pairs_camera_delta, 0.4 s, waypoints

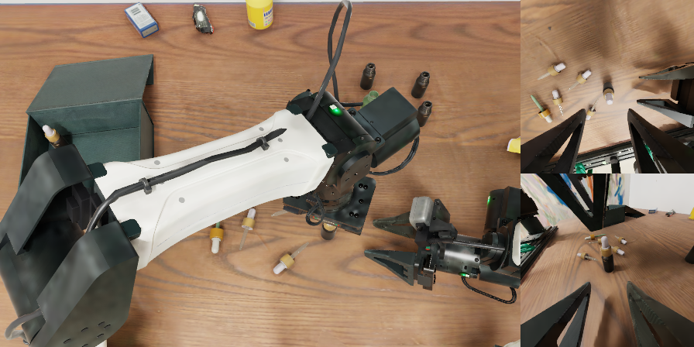R 179 98 686, -89 -14 42, 36 -79 49, 49. L 97 52 639, 14 34 93, 93 29 -24, 56. Camera 711, -5 -44 -90

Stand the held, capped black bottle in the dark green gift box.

R: position x=+12 y=-7 z=-15 rotation rx=+5.6 ry=+1.1 rz=+0.1 grip=+1 | L: position x=+12 y=+8 z=+10 rotation rx=+2.6 ry=-5.4 rz=-6.1 grip=+1
